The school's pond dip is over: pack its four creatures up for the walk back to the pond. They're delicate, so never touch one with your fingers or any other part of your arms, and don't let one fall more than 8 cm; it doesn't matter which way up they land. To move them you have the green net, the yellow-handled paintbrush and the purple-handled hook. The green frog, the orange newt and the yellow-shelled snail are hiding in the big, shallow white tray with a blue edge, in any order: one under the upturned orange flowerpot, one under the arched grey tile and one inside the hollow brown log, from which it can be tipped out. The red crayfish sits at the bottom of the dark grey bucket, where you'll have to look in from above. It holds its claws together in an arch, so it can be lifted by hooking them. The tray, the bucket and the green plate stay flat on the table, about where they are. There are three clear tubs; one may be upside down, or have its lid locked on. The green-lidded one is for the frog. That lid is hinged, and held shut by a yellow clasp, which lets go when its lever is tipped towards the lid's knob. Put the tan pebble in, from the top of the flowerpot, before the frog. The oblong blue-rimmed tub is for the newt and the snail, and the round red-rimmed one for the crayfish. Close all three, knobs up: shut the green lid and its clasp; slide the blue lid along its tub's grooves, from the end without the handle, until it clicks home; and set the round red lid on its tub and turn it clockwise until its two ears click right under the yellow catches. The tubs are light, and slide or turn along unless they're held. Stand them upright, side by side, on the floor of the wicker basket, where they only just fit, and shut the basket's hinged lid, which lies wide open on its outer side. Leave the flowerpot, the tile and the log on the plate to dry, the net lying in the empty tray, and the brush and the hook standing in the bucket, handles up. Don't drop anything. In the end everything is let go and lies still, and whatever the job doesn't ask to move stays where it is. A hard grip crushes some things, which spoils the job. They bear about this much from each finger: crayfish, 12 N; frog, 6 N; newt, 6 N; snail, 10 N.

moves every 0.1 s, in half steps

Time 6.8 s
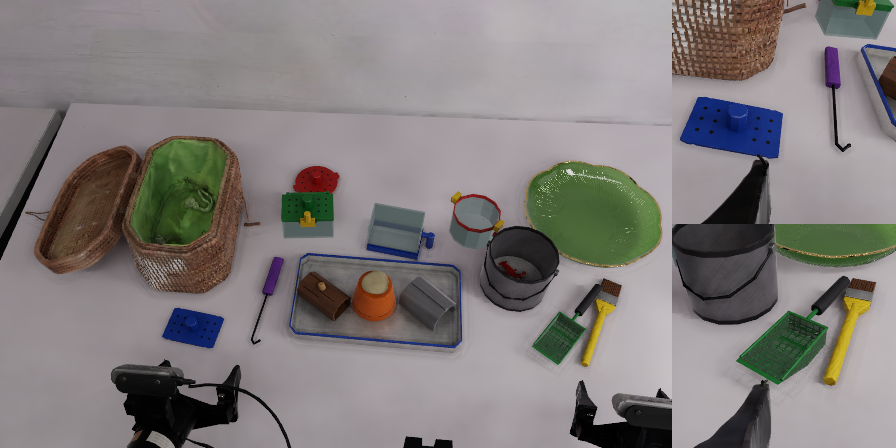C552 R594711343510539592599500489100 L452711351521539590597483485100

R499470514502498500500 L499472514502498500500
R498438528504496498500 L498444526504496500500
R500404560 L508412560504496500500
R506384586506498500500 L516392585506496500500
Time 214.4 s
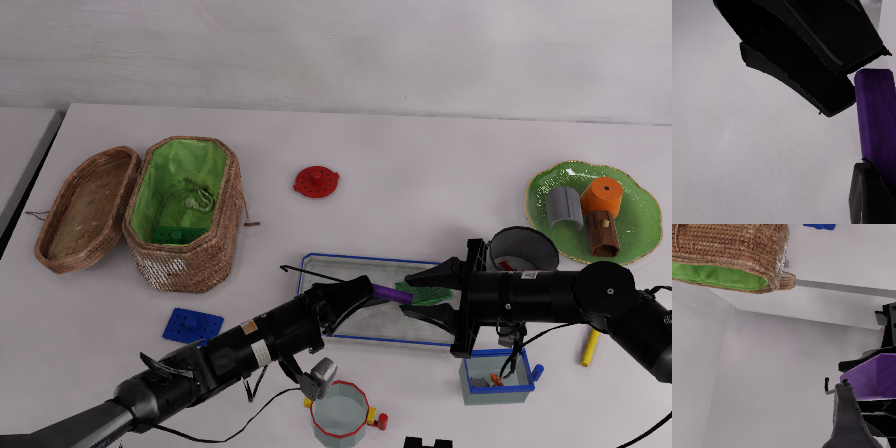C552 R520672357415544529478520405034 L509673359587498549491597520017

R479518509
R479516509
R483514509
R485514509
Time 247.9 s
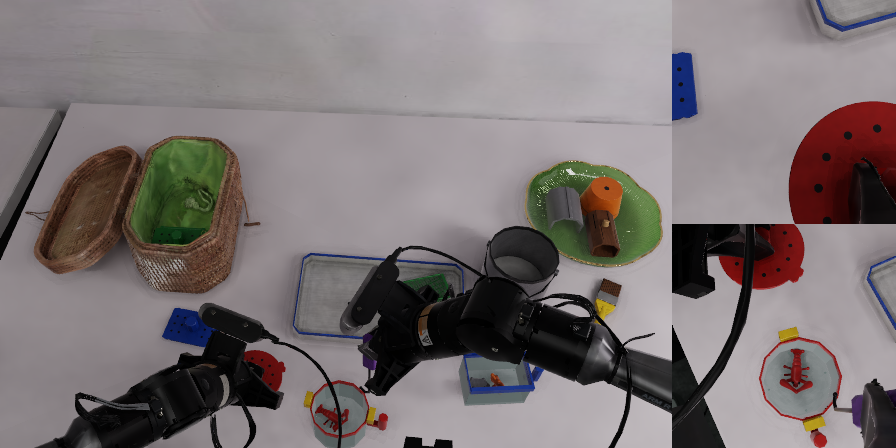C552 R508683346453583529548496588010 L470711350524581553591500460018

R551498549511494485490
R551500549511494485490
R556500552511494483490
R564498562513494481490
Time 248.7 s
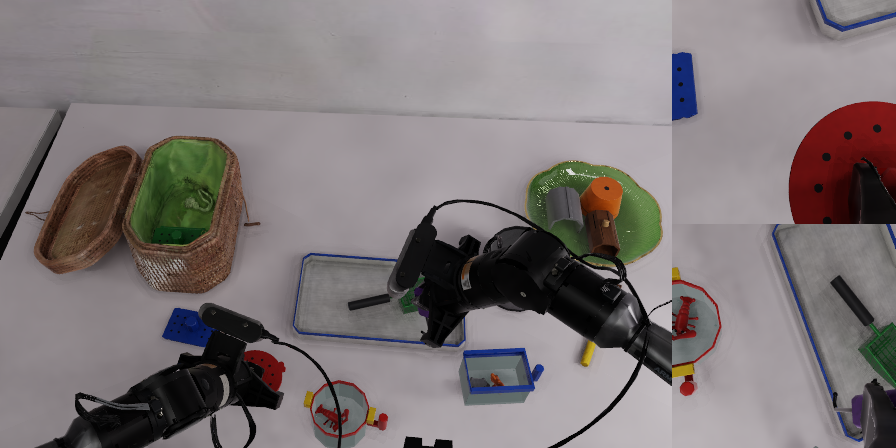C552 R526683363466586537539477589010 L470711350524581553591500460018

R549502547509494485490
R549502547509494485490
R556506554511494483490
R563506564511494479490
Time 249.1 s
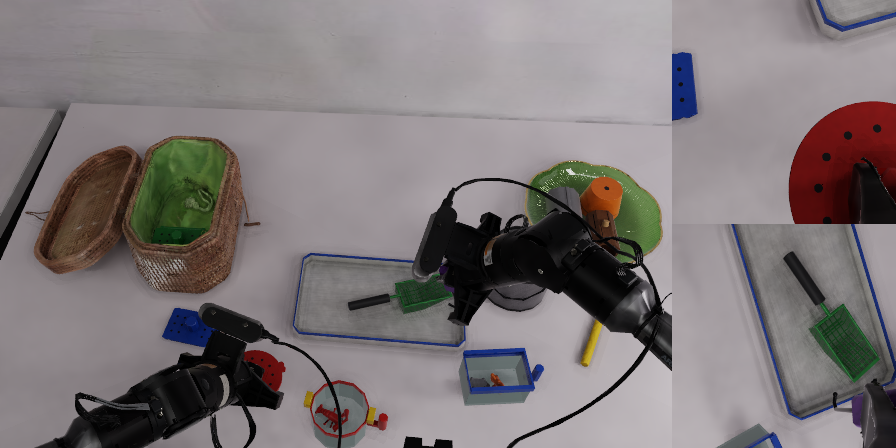C552 R535682371471586542534468589010 L470711350524581553591500460018

R548508551507494483490
R550510551509494483490 L512502495
R556510556509494481490 L521504489
R563510566513494479490 L529504486
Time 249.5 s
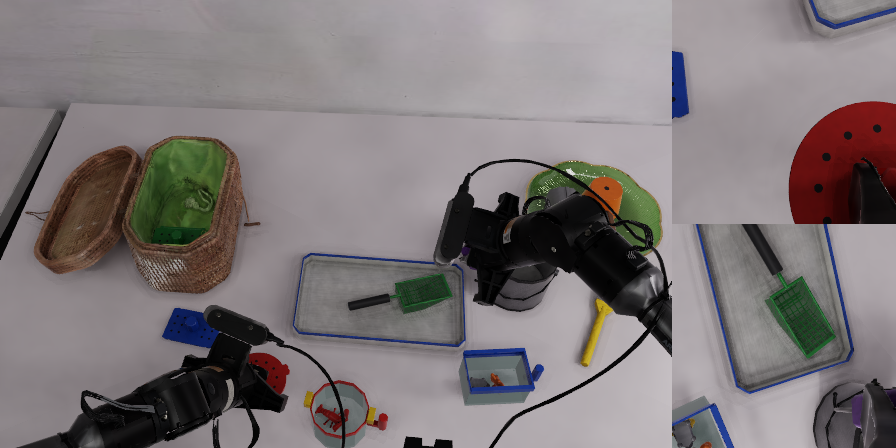C552 R544682379476586545528461588010 L472712349524581553591500459018

R548508555509496483490 L521502491
R548516557511494483490 L527502486
R554524560513494481490 L535502482
R559528564515494479490 L539502479
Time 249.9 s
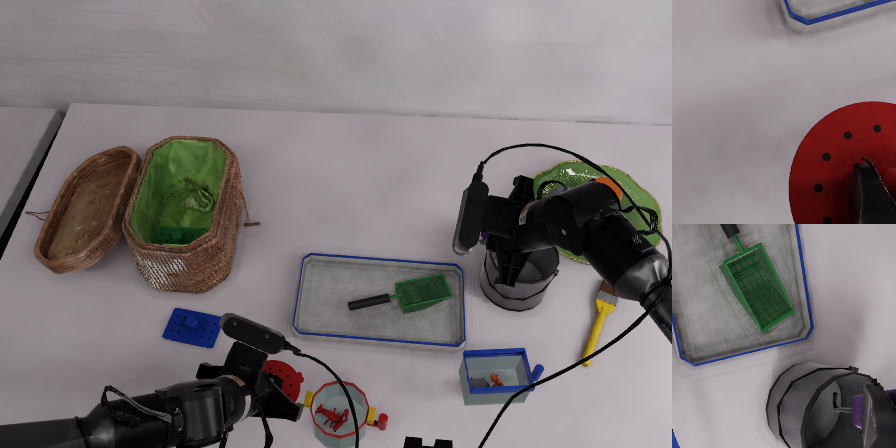C552 R552683387482585550521454586010 L477712346524582553591500459018

R548554551513496481490 L547502477500500500490
R535580538509498483490 L554504472
R520570525505500490490 L541504479
R515574521505500490490 L545504477
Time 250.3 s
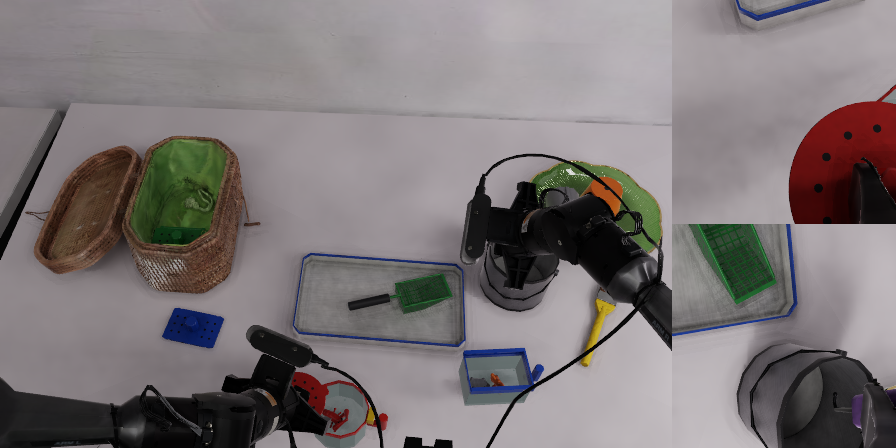C552 R556692392487583554515448584010 L486713342525582552591499458018

R515576521507502491490 L550504472
R515576517507502491490 L560506468
R511564515505502492490 L556504470
R507546512506502494490 L543504477
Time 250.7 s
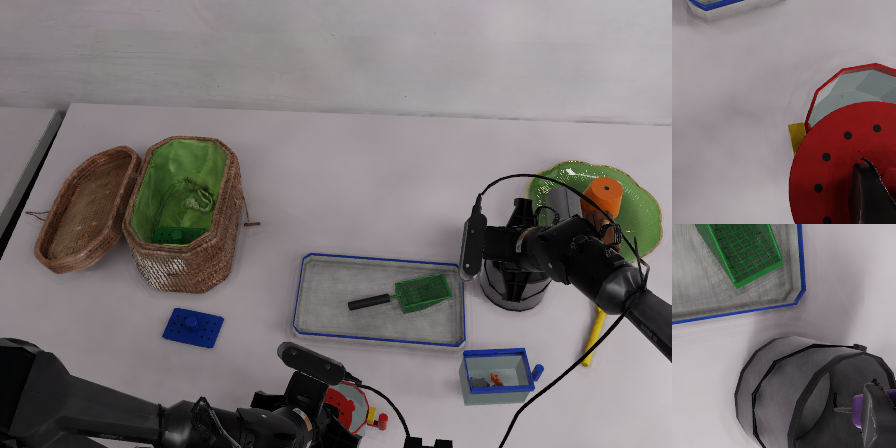C552 R559701394491582557513444582010 L495715337524582551591500458018

R505542510506500494490 L521500489
R503544508504500496490 L506500498
R500544506504498496490
R498534504
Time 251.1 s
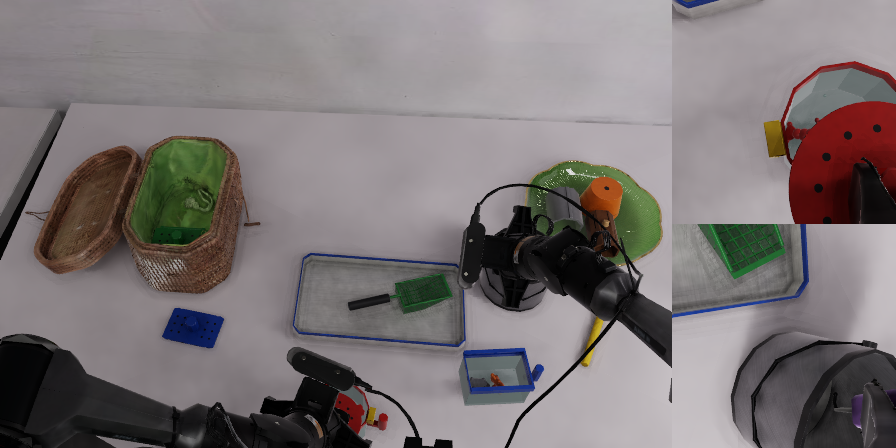C552 R560706395493580560512441580010 L498715336524582552591500458018

R498530502
R498530502500500496490
R500532502
R500534502500500496490
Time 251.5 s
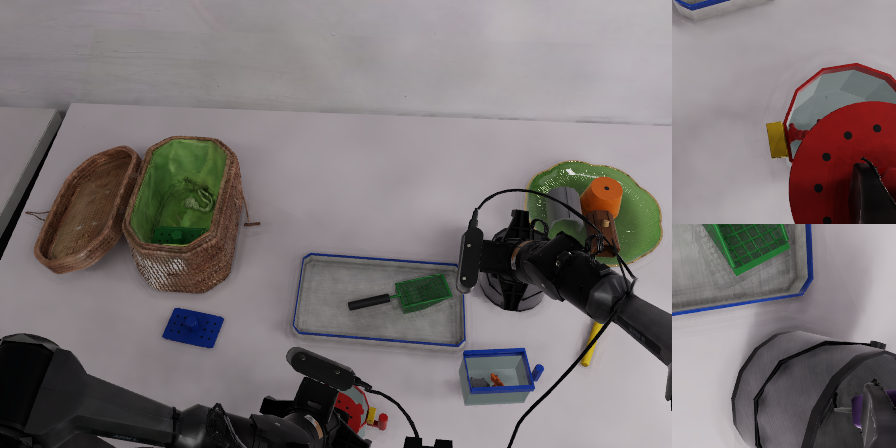C552 R560708395495579560512440579010 L497715336524582552591500458018

R500534502
R498530500502498498490
R496522500
R496518500
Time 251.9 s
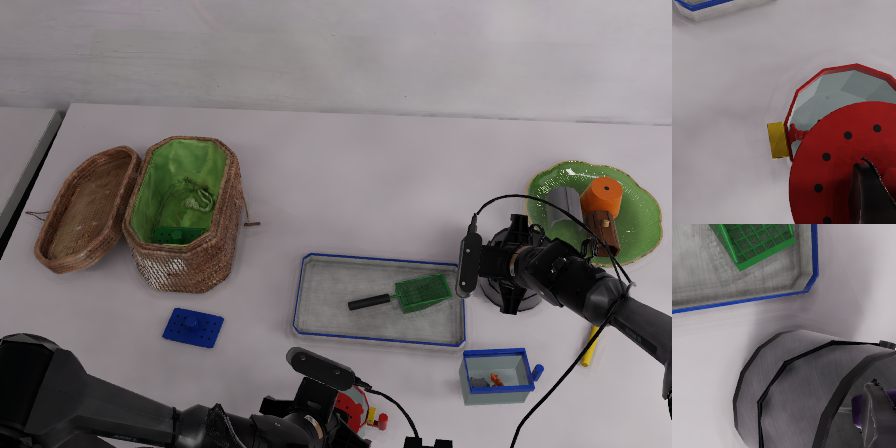C552 R561710396495579562511439579010 L497715336524582553591500458018

R496516498
R496516498
R498516498
R498514498
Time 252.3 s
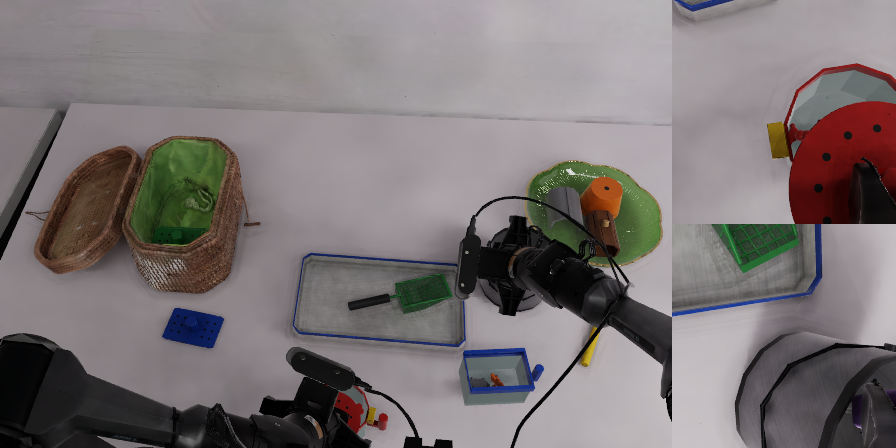C552 R560712396495579561511439579010 L497715336524582553591500458018

R498508498
hold
hold
hold
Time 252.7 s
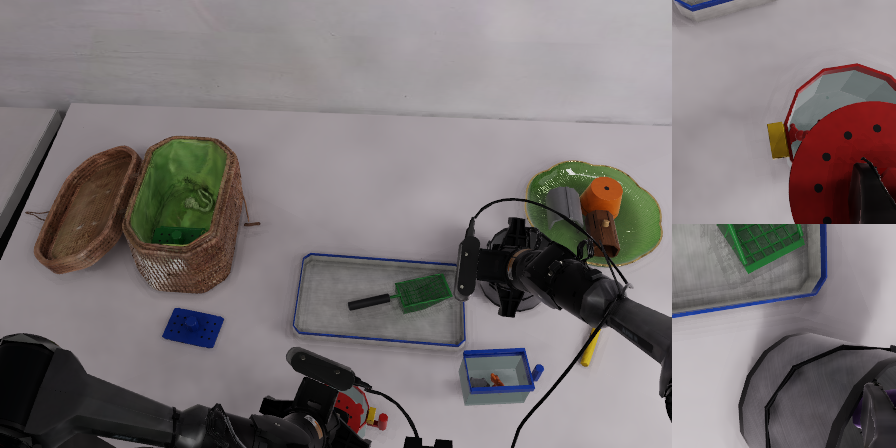C552 R560712395495579561510439579010 L497715336524582553591500458018

R500500500500500500535 L507506516
R500500500500500500535 L512510531
R501474484500500500527 L519512539
R504450470500502500507 L525512536500506498490
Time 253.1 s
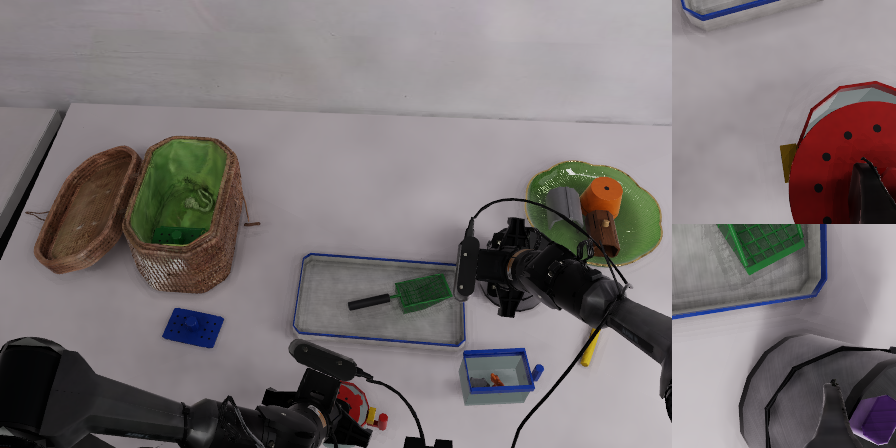C552 R560711395495579561510439579044 L497717341521582553592503460018

R505438464 L524508528500506496490
R492452446505498508500 L519510517500506496490
R475470434509494515500 L513512509
R469484434509494519500 L510514505
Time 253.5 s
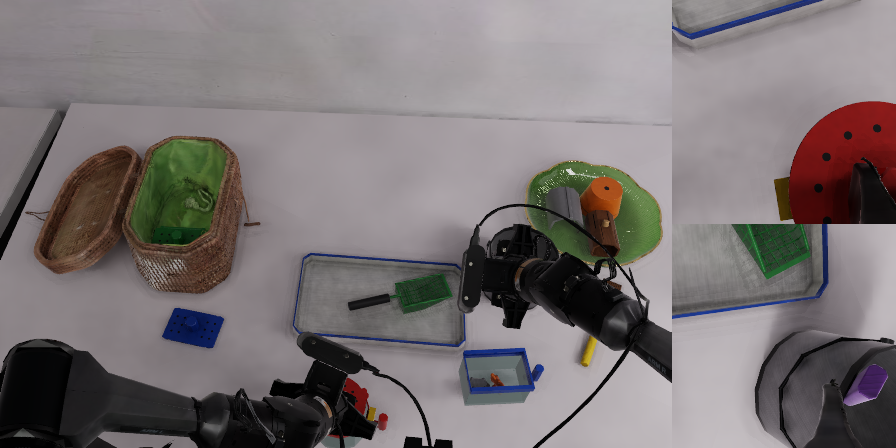C552 R558706386491578562511438578044 L499719344522582553591503458018

R462500437510492525500 L506510502
R456508441512490529500 L504506500
R456512447510490529500 L504502500
R454514445506488532495 L504502500
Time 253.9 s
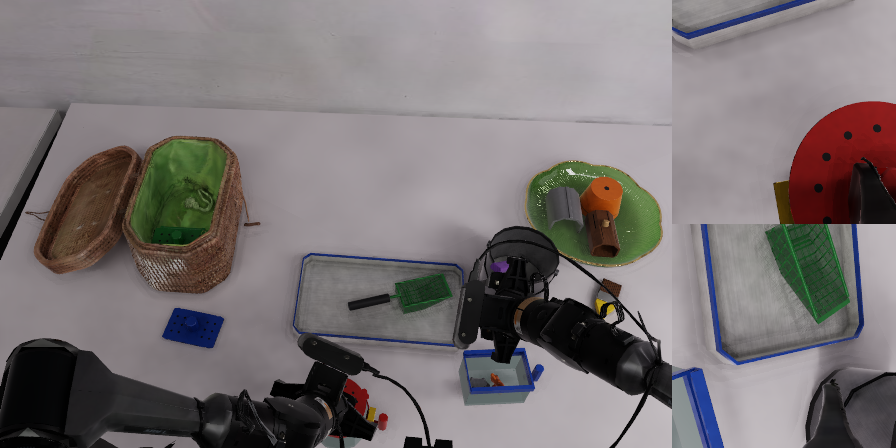C552 R551709376477573564515437576043 L499720344523582553590503457018

R452514441504488536495 L504500500
R458512449504488532500 L504500500
R456512447498490534494 L504506500
R454514443494490532495 L502510500
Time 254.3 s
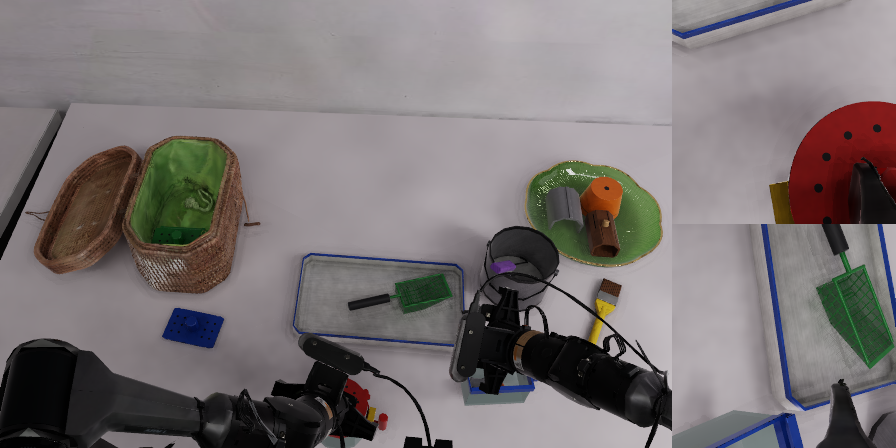C552 R544713366461568562519440578036 L500720344523582553590502457018

R456512445492490531500 L500512500
R456516443486490535500 L500514500
R454518441481490537500 L500514502
R465510456486490527500 L500514500
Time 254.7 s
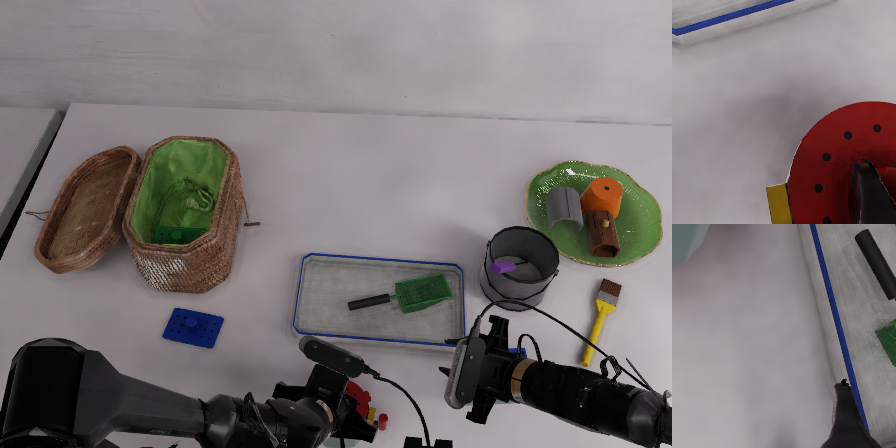C552 R537717357446564554525451583035 L500722344524582553590501457018

R463514454482488525500 L498508500
R462520450478490526500
R458526441470490528495
R458526441468490526495
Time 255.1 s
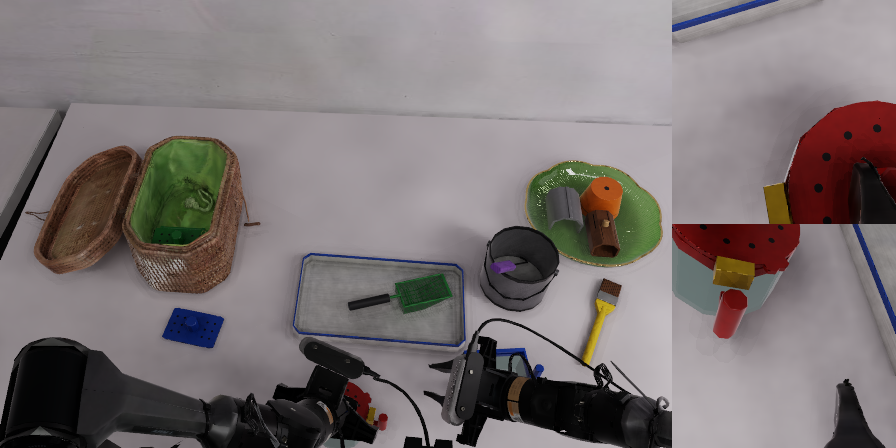C552 R531720348434562543526466590032 L500722344524582552590501457018

R471516460477494520500
R476514466477494516500
R478514469477494514500
R478514469477494514500
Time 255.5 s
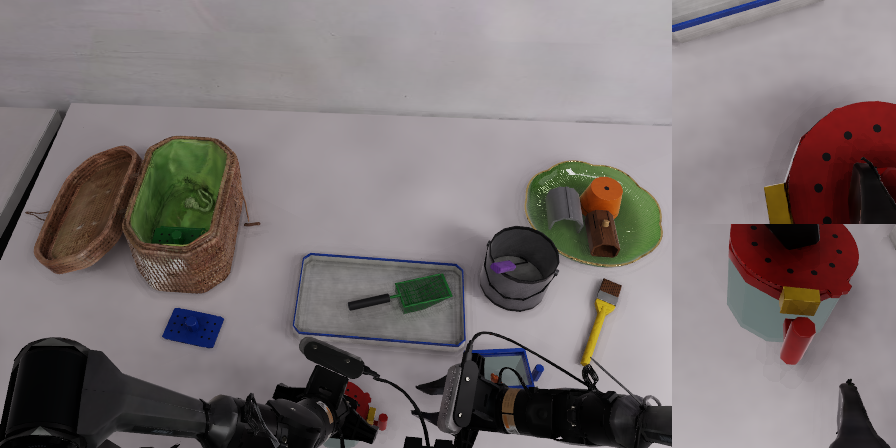C552 R527722342427561531525481595031 L500722344524582552590501457018

R484510477485496509500
R489508481486498507500
R491508485486498507500
R491508485486498507500
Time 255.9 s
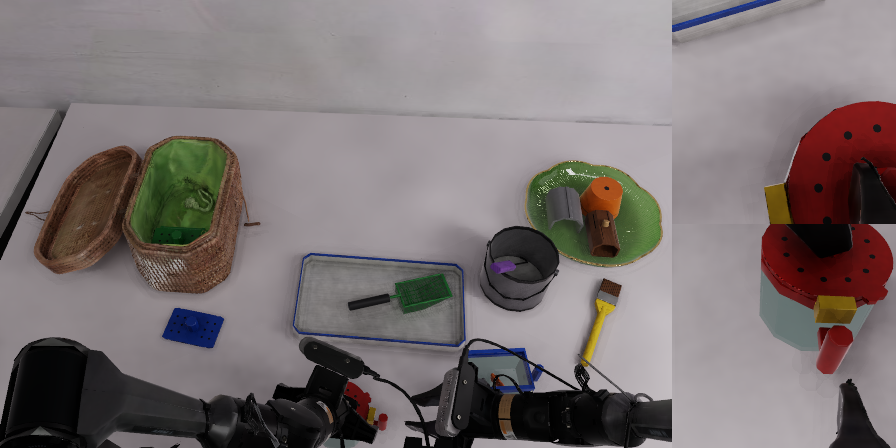C552 R525724339424559525524490597031 L500722344524582552590501457018

R491508485486498507500
R491508487488498505500
R491508487488498505500
R493506490490498505500
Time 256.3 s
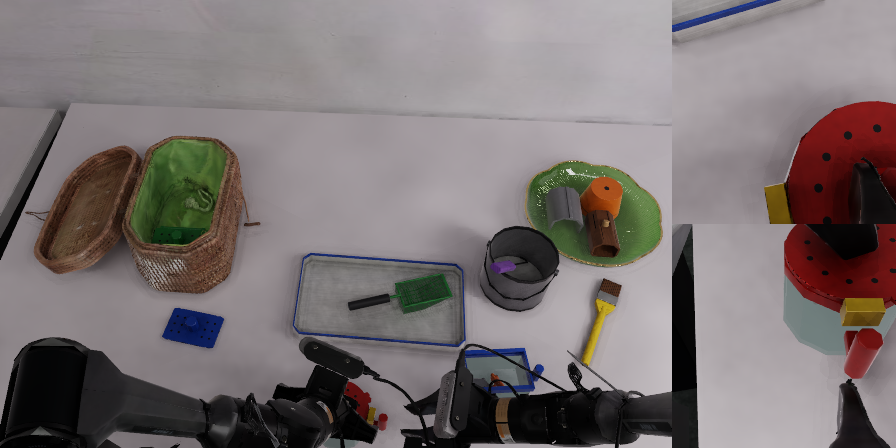C552 R523725336421559520523498597031 L500722344524582552590501457018

R496504494494500502500
hold
hold
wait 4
R487510509
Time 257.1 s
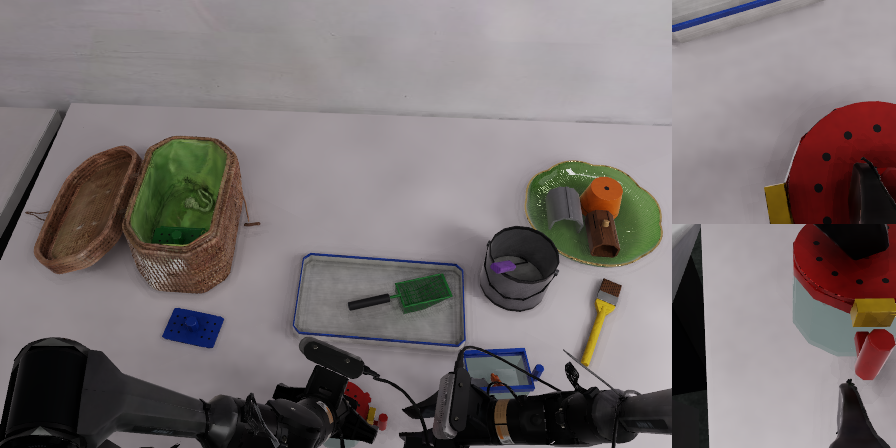C552 R522726335421559518522500597031 L500722344524582552590501457018

R475518514500504502500
R469518516
R467508518504504504500
R471504516504502504500
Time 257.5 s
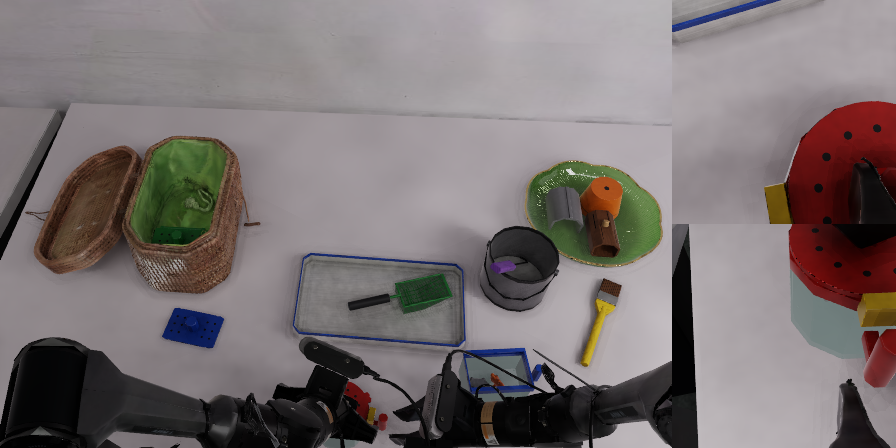C552 R519730337422560519525501597031 L500722344524582552590501457018

R475504514
R477502512
R477500512504498504500
R481498509504498504500
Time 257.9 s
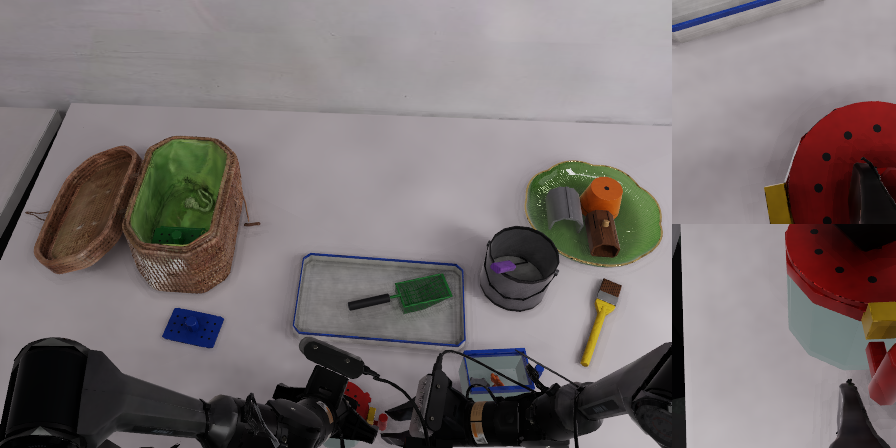C552 R516732337422560519525502597031 L500722344524582552590501457018

R483496509
R486494507
R488492507
R490492507504500504488
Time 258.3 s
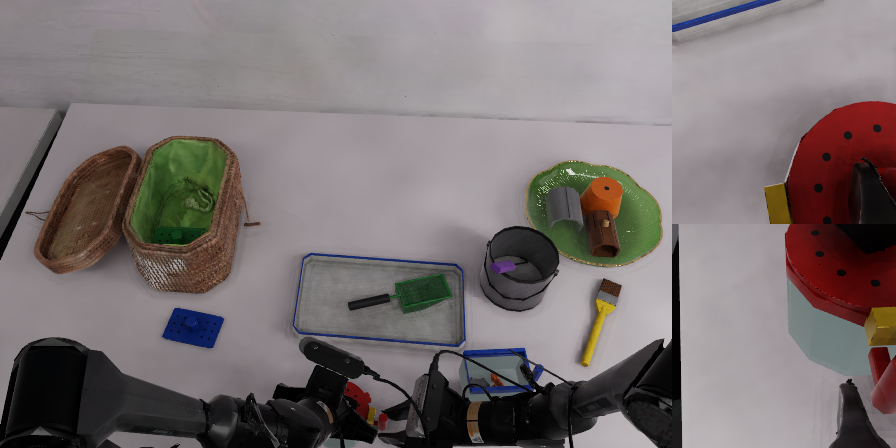C552 R516732338422559519525501597028 L500722344524582552590501457018

R492490507504500504488
R492490507504500504493
R492492505
R494492504
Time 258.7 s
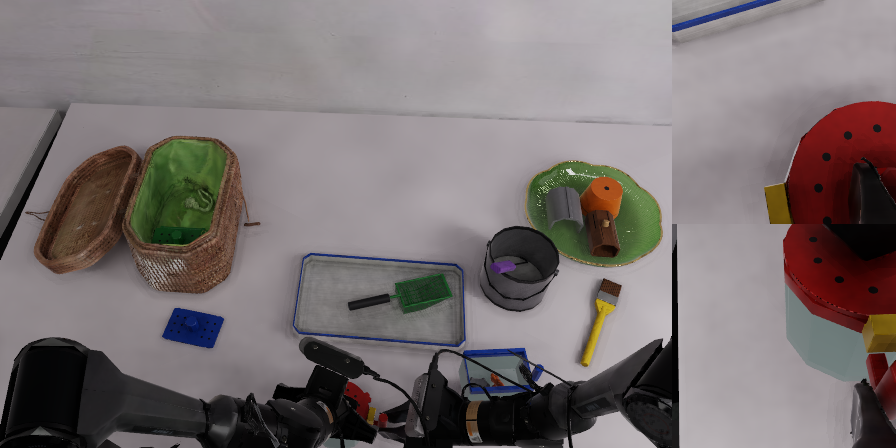C552 R515732338421559520525501597019 L500722344524582552590501457018

R496494502
R498498502502498500481
R498498502500500500481
R500498502500500500488
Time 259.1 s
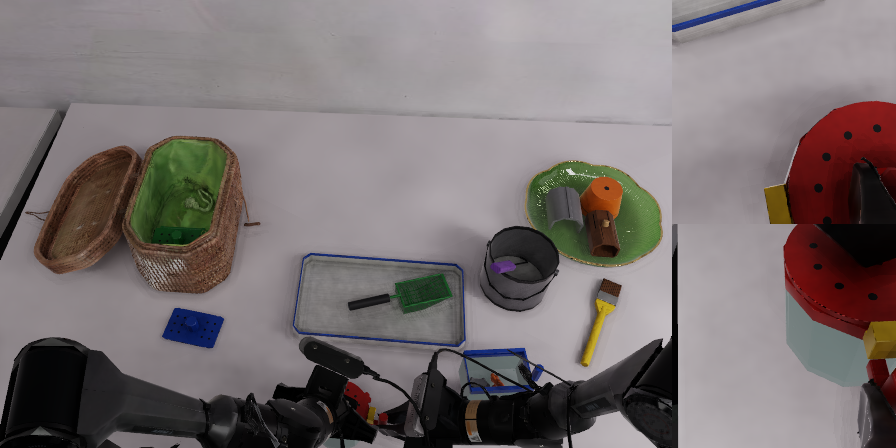C552 R515731338421558520525500597013 L500722344524582552590501457018

R500498502500500500488
R498498502500500500488
R498498500 L502500500500512500490
R500498500 L502500500500526500490
R500500500 L502500498500536500490
L502500496500542500490
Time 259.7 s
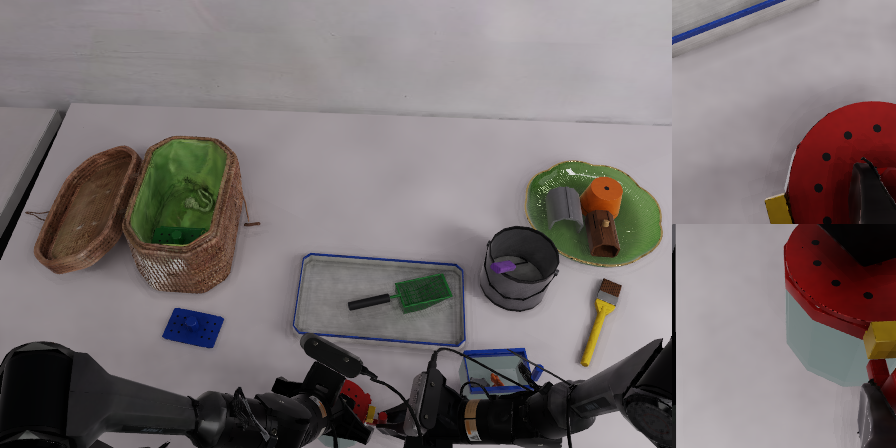C552 R515731339421558520525500597013 L500722344531582549584500446018

L504500496500542500490
L504498496500542500490
L504498496502538500490
L504498496502532500490
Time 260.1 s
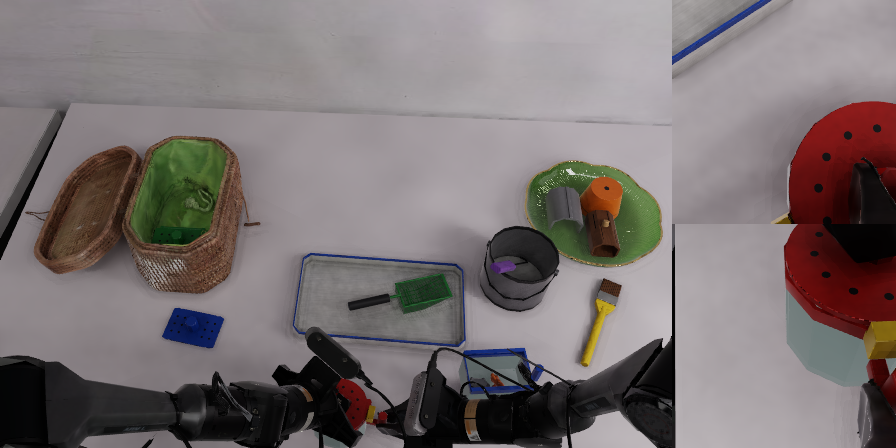C552 R515731339421558520525500597013 L500722344540582542571501430018

L504498496502526500490
L504498496500524500490
L502498496500524500490
L502498496502524500490
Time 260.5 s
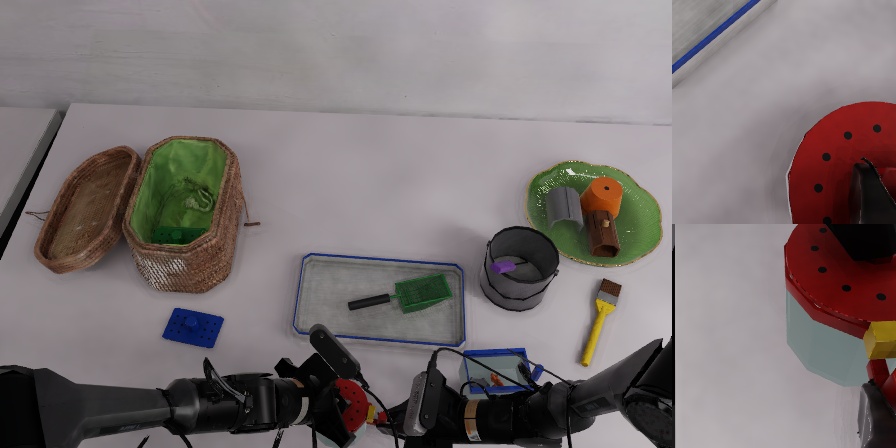C552 R515731339421558520525500597013 L500722344545582536563500422018

L502498496502524500490
L502498496502522500490
L504498496502522500490
L502500496502522500490
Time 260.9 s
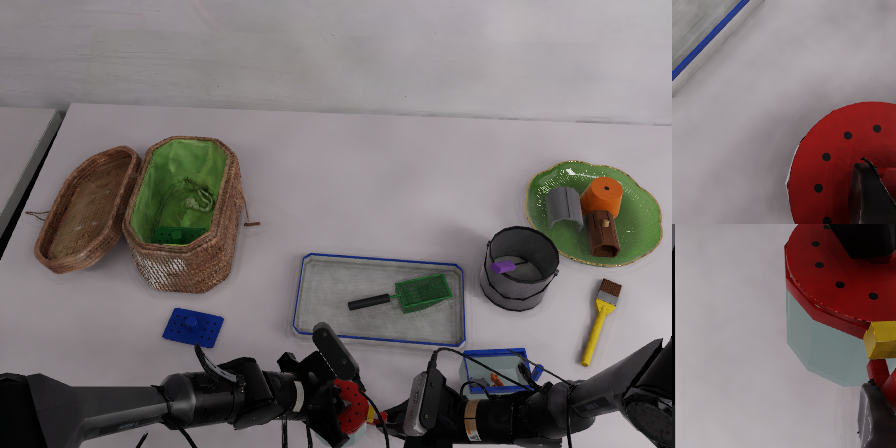C552 R515731339421558520525500597013 L501722344548582531553501415018

L502500496502522500490
L502500496500524500490
L502500496502520500490
L502500494502516502490
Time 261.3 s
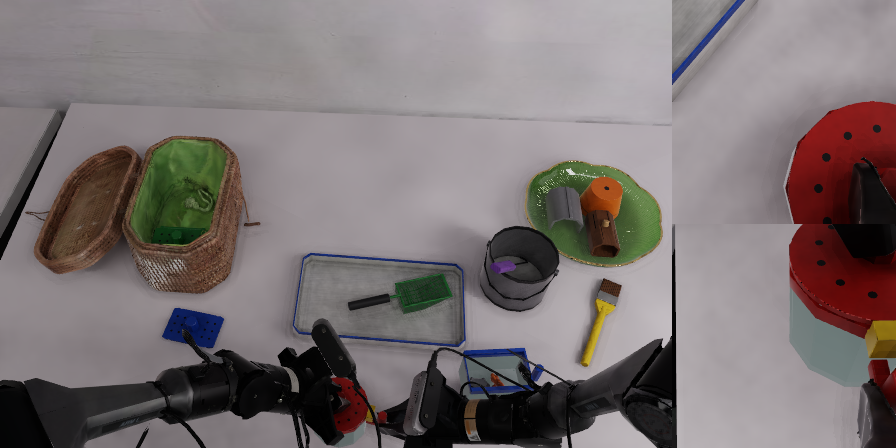C552 R514731339421558520526501597013 L500722345552581527548498412018

L501500492502512504490
L501500492502510504490
L501500492502510504490
L501500492504510504490
L502500494504510504490
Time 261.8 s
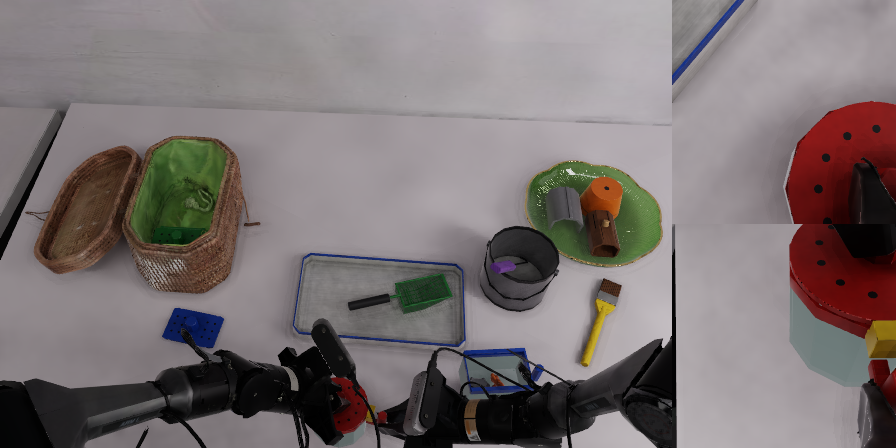C552 R514731339421558520526501597013 L500722344552581527548498412018

L502500494504508502490
L502500494502508502490
L502500496502508502490
L502500496502506502490
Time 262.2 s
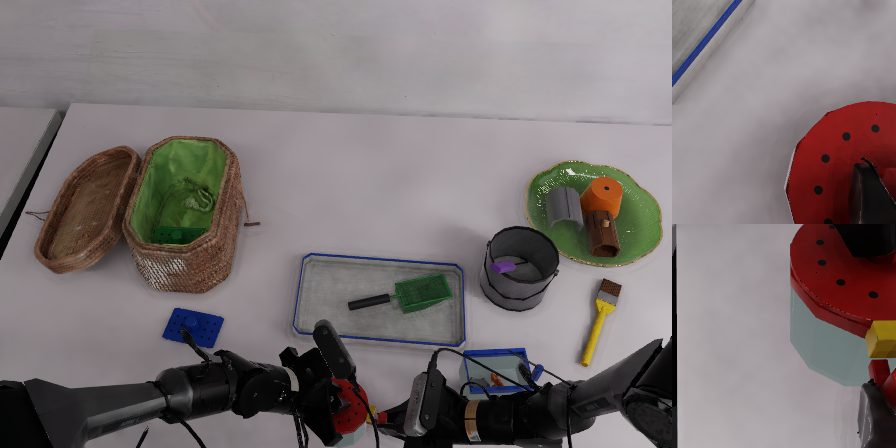C552 R514731338421558520525500597013 L501722344552581526545500411018

hold
hold
hold
R500500502500500500516
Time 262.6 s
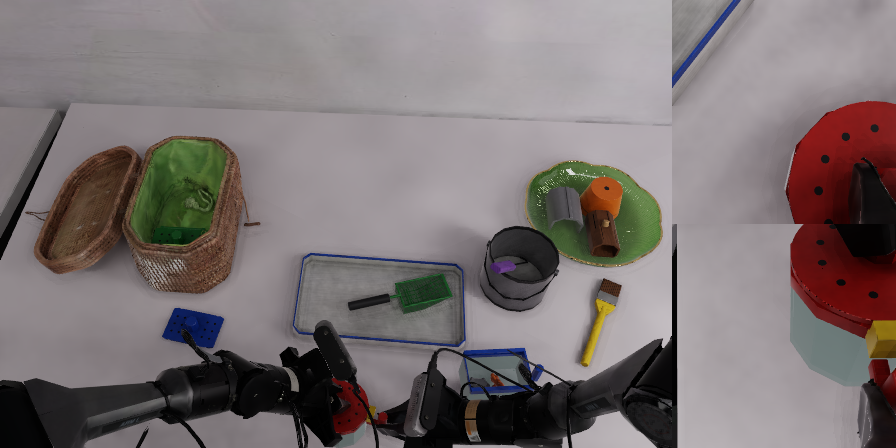C552 R515731338421558520525500597014 L501722344552581526544501410018

R500500502500500500516
R500500502500500500513
L498500506496488496490
L498500506496488496490
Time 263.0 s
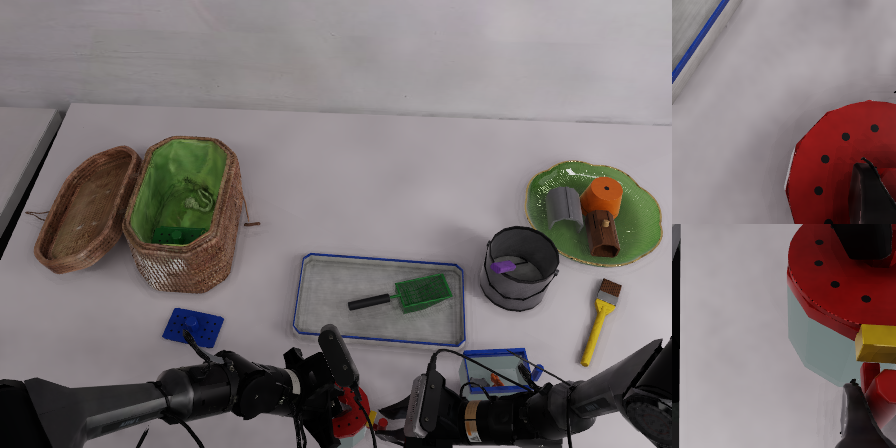C552 R514731338421558520524499597028 L501722343552582525540503408018

L498500506496490496490
L498500504496492498490
R520476499498506500500 L498500504
R540454497498510500500
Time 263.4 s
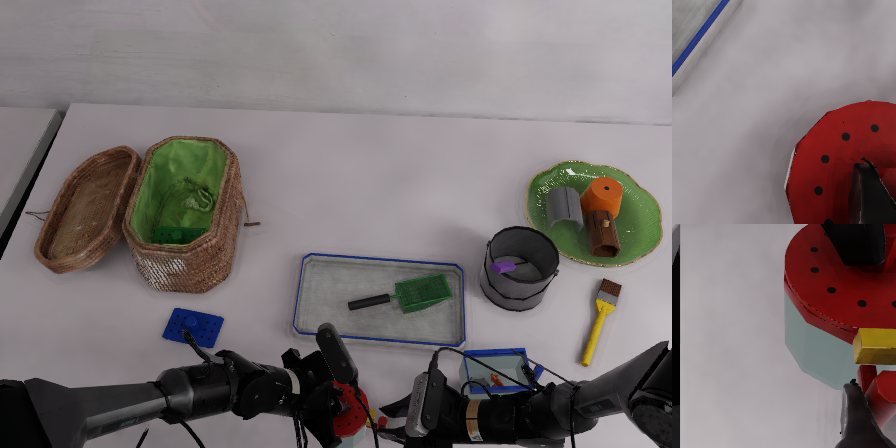C552 R515729338421557521525499597028 L501722343551582525543501410018

R558442492498512498500
R547466491498508494500
R542476497496520494500 L500470504
R540480503496532494500 L500440504502502498490
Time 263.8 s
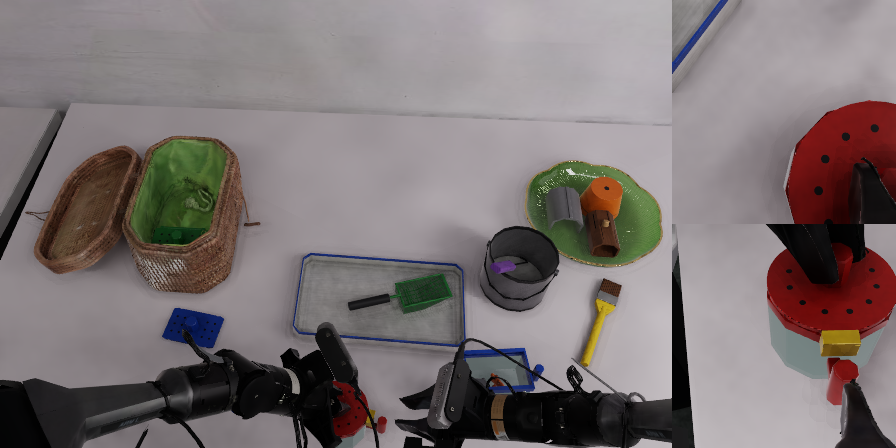C552 R522721338422557527532499595028 L500722342550583524543500410018

R534484506496530496500 L500438506
R530492506496528496500 L494430530508498493490
R528496506498526498500 L486428553509492491490
R531496508500526498500 L476424566512492493490
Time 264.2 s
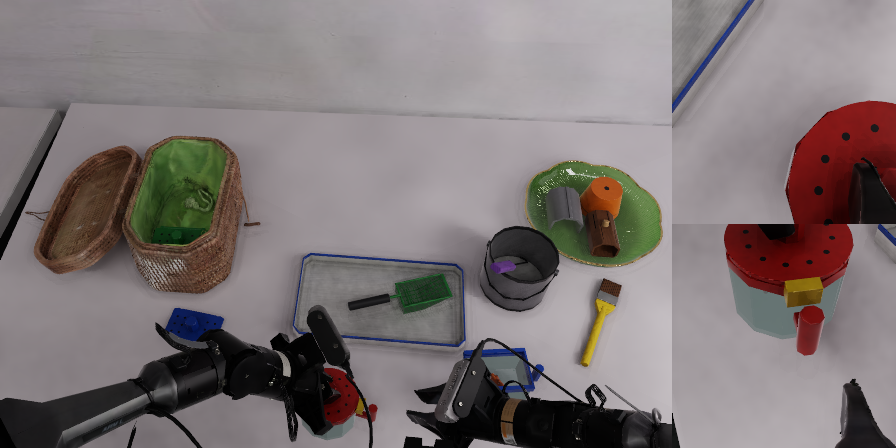C552 R526718340428557538546500589028 L496714346548584524545500411018

R533498510500524496500 L473428570512494493490
R535500510500522496500 L471432572512494493490
R535502508500522496500 L469436574511494491490
R528504502498516496500 L480446558509496491490
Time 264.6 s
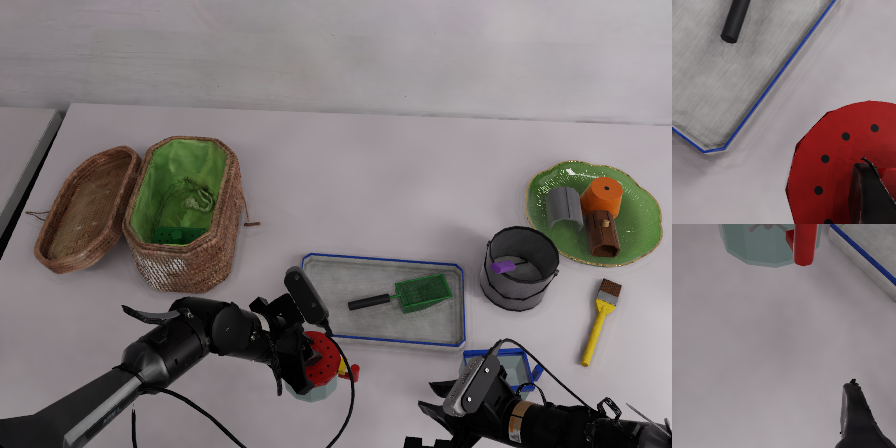C552 R530716342433557548557498582028 L490707357548583529549502413018

R528506504498516496500 L478448558510496493490
R532506504496516496500 L474448562510494495490
R536506505498518496500 L467444572510492495490
R528506502496514498500 L478452560510496495490
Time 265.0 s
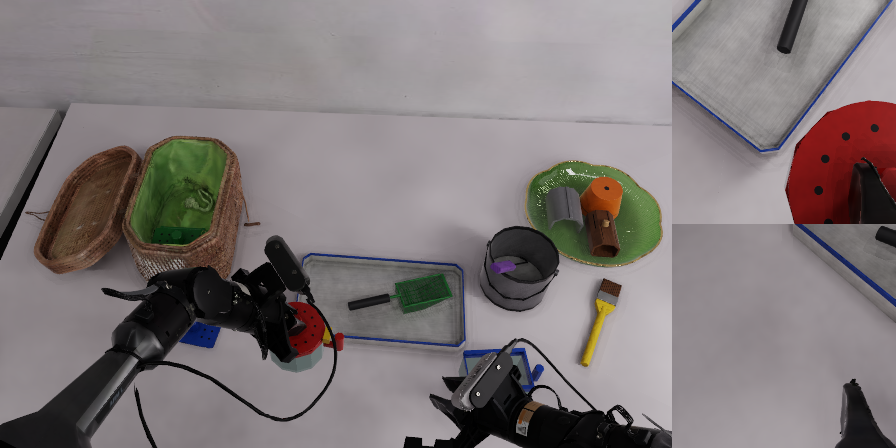C552 R535716345439558554565498576028 L484701365547582532552504415018

R530506504496514498500 L476452560510496495490
R534506504494516498500 L472448564510494495490
R541506507496520496500 L465442573512492495490
R534508506494516496500 L476450560512494495490
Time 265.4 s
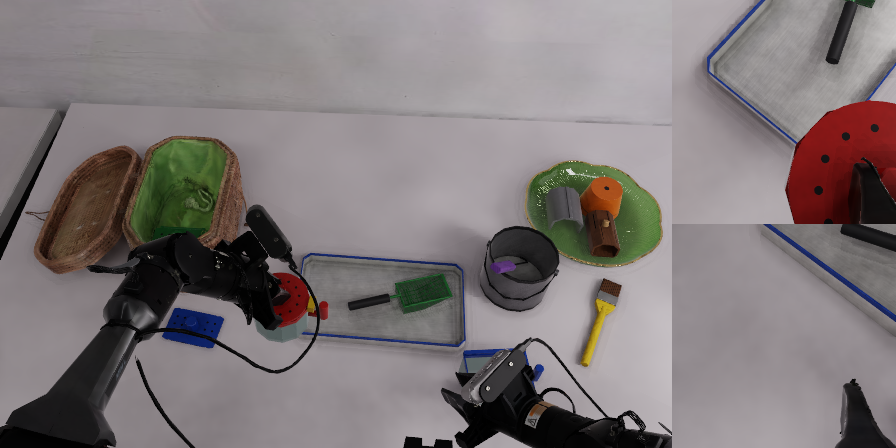C552 R539715346444558559572499570028 L478696374546581536555505417018

R538510505494518498500 L474452560510496495490
R541508507494520498500 L470452566510494495490
R549508509494522498500 L463448575512494495490
R539508507494518498500 L474454560512494495490
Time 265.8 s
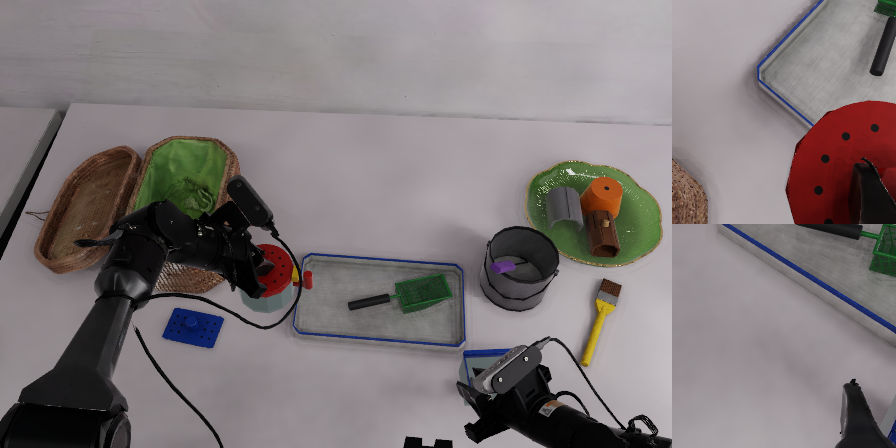C552 R545715349451559563579501561028 L472691384545580539558506419018

R543506511496520498500 L472458562512494495490
R549506513496524498500 L469460568510494495490
R559506516496528498500 L461458579512492495490
R547506513496522500500 L470462562512494497490
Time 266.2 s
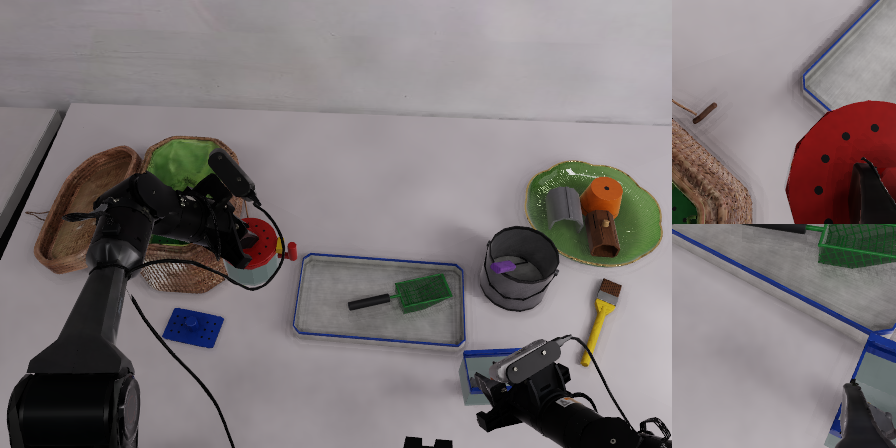C552 R552715352459561568587501550028 L466688393544579542561507421018

R547506513498522498500 L468466564512494497490
R551506515498524498500 L465470569512492497490
R561506516496528498500 L459470579514492497490
R549506511496524500500 L468472564512494497490
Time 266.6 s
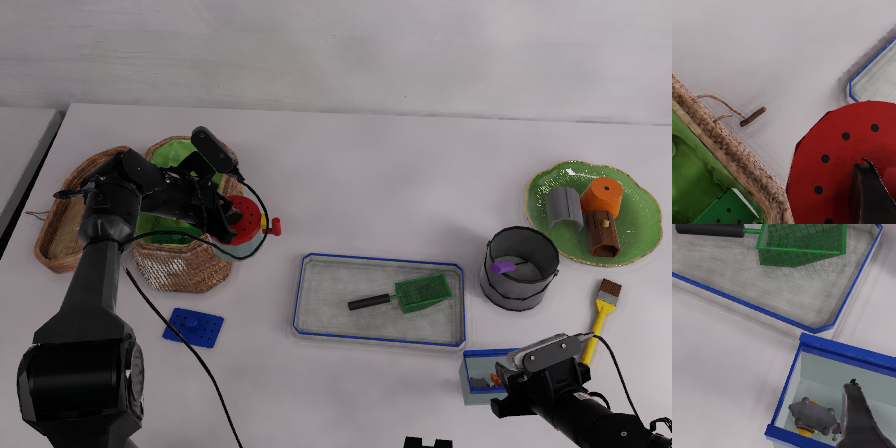C552 R560716355470561573593501537028 L460687403543578545564509424018

R547506511498522500500 L468474566512494497490
R549506515498524500500 L465476571514492497490
R559506518498528500500 L457478581514490497490
R545504511498522500500 L466478564514492497490
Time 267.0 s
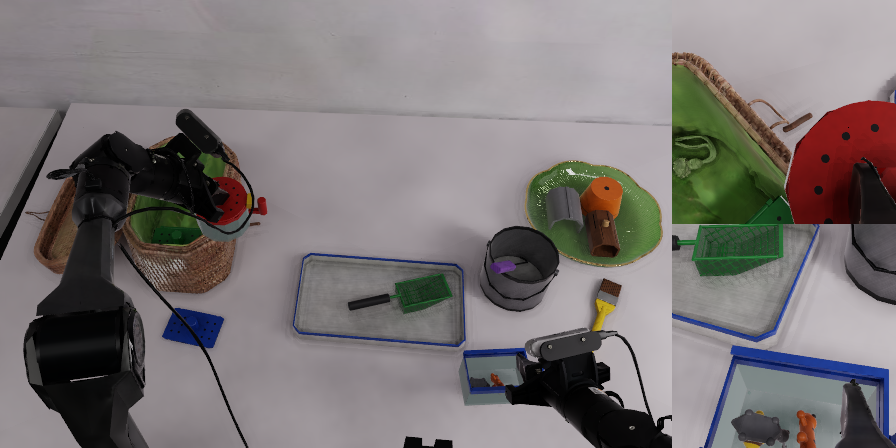C552 R568716358480561576597501524028 L454688413541578548567509427018

R543506511496522500500 L465478569514492497490
R547506513496524500500 L461476575516492497490
R553504518498528500500 L454476585516490497490
R539500515498522500500 L465476567514492499490
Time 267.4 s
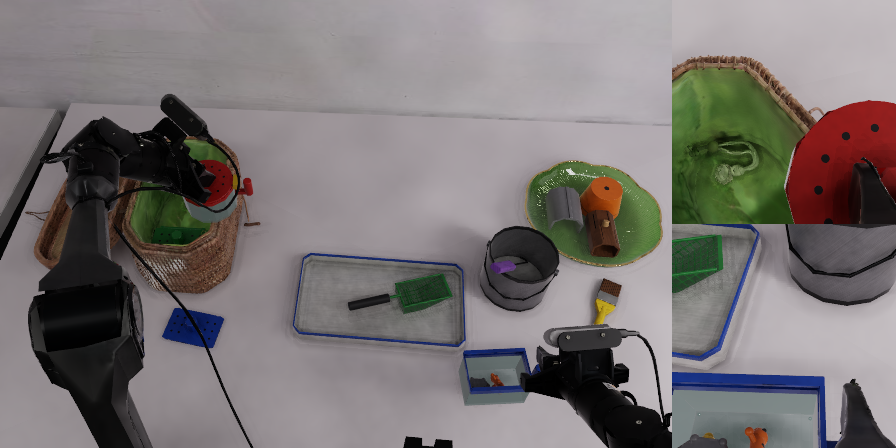C552 R576716361491562578599502510028 L447689423540576551570511430018

R537504515498522500500 L465478567514492499490
R541508517496524498500 L461476573516492499490
R549510519496530498500 L454476583516490499490
R537506515498522498500 L464476565514492497490
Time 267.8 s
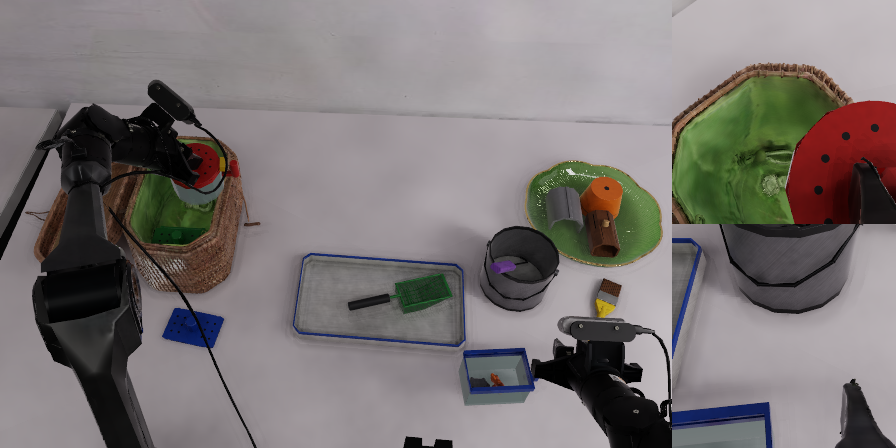C552 R583716364503563578600501495028 L440690433537575555573513433018

R535508514498522500500 L464476563514492497490
R535512514498524500500 L463476567514492497490
R537514513498526500500 L461474571514490497490
R533512512498522498500 L464474563512490497490
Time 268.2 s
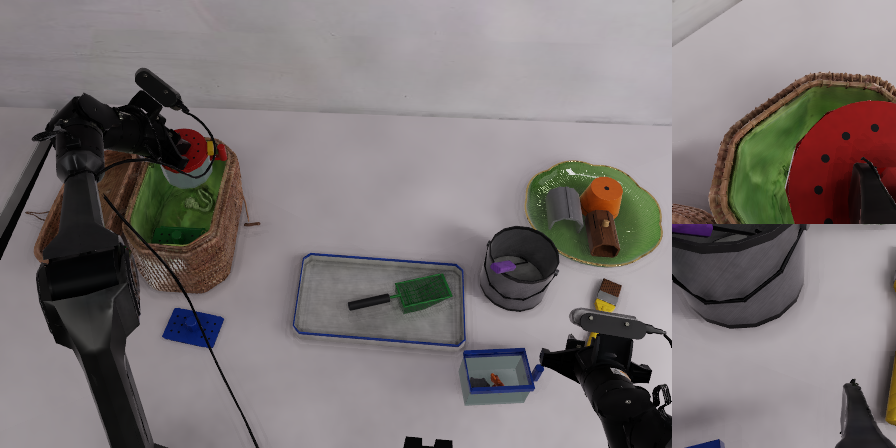C552 R589718366513563576598502482028 L434692443536573558575514436018

R531518514498526498500 L481472537510494497490
R529524514498528498500 L491470519510496499490
R527524512500528500500 L499468510510498499490
R515516507500518500500 L499468508510498501490
